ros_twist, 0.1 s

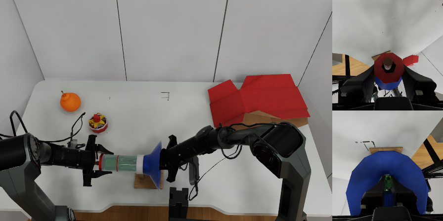R 227 49 90, -1 70 -72, -100 2 4, 13. L 232 214 90, 26 -67 -70, 93 -3 37, 56. Camera -235 9 980, 62 1 -79, 2 -100 0

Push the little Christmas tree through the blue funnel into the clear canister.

right_twist: {linear: {x: 0.000, y: 0.000, z: 0.000}, angular: {x: 0.00, y: 0.00, z: 0.00}}
right_gripper: {position: 0.000}
left_twist: {linear: {x: 0.000, y: 0.000, z: 0.000}, angular: {x: 0.00, y: 0.00, z: 0.00}}
left_gripper: {position: 0.015}
